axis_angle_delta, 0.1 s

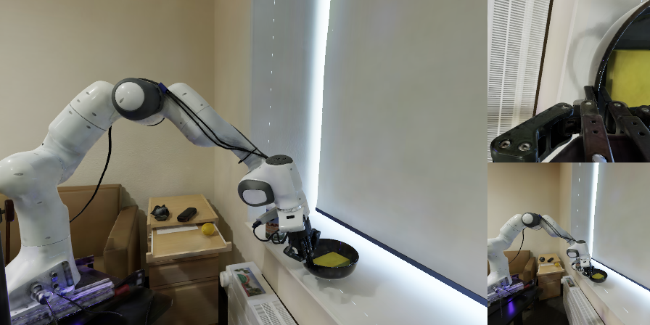R 384 -646 82, 33 -19 -92, 76 -53 38, 9. Camera -380 -805 479, 89 44 -13, 45 -89 1

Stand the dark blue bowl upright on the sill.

position: 0.2 -1.0 -0.9; rotation: -0.43 0.78 -0.45 2.1; gripper: 0.0
